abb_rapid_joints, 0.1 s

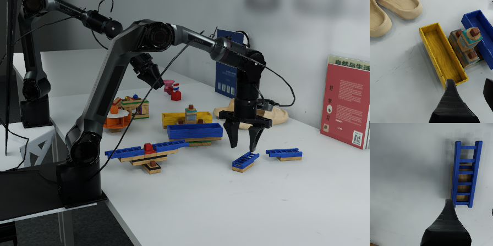R joints -6 118 -92 3 68 -34, 409 -334 66, 1 0 -100, 46 -89 1, 48. L joints -32 88 -61 -19 25 20, 340 51 157, 48 -47 -74, -65 -76 5, 38. Camera -200 -1169 451, 44 84 -30, 89 -46 1
T_ROB_R: MoveAbsJ [-6.4,117.7,-91.9,3.4,67.8,-33.9], vmax, fine, tool0;
T_ROB_R: g_MoveTo 47.9;
T_ROB_L: MoveAbsJ [-31.8,88.3,-60.6,-18.6,25.0,20.1], vmax, fine, tool0;
T_ROB_L: g_MoveTo 38.2;

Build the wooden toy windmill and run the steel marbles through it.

T_ROB_R: MoveAbsJ [-6.2,118.0,-90.6,3.2,66.1,-33.8], vmax, fine, tool0;
T_ROB_R: g_MoveTo 48.7;
T_ROB_L: g_MoveTo 38.0;
